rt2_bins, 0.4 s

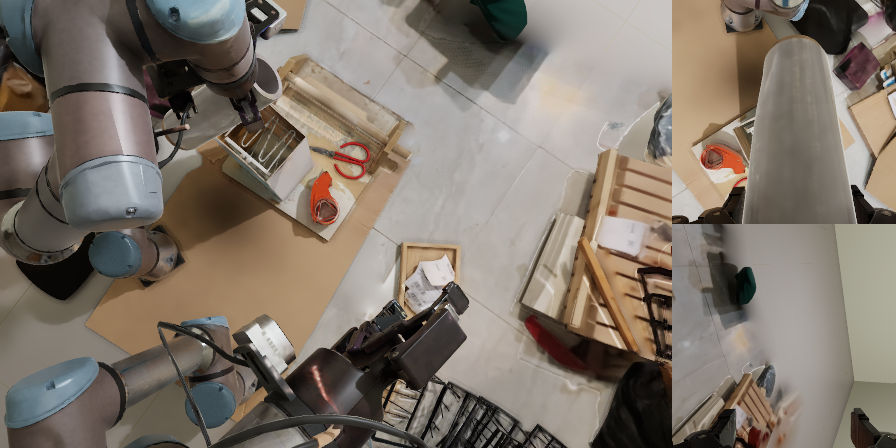R 504 -182 823, 86 4 -50, 51 -4 86, 87. L 478 202 602, -1 16 -99, 20 97 16, 79. Camera 453 -96 1204, 5 7 -100, 82 -57 0

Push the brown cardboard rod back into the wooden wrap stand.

0 128 124 132 128 125 127 0 128 128 130 128 127 131 144
